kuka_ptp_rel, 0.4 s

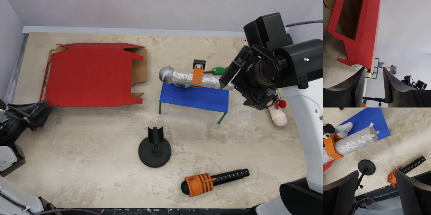R joints 16 98 122 -93 9 52, 319 -202 292, 39 -5 -92, -55 -81 -19, 71. L joints 38 115 29 73 63 -84, 362 377 91, 90 -43 -9, 11 2 99, 30. Camera 13 10 862, 41 -3 -91, 0 -100 3

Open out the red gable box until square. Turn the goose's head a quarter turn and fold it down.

R: PTP_REL {A1 4.54, A2 6.76, A3 9.25, A4 3.06, A5 6.55, A6 -7.36}
R: GRIP(70.0)
L: PTP_REL {A1 -0.09, A2 -0.11, A3 -0.08, A4 -0.04, A5 -0.09, A6 -0.03}
L: GRIP(30.4)
